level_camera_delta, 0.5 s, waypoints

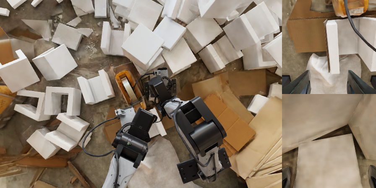R 85 963 135, -6 83 55, 99 1 11, 97. L -27 753 -86, -2 100 5, 95 1 33, 46. Camera 970, 0 100 8, 100 0 0

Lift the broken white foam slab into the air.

R496516503500499502501 L499498501501500500499
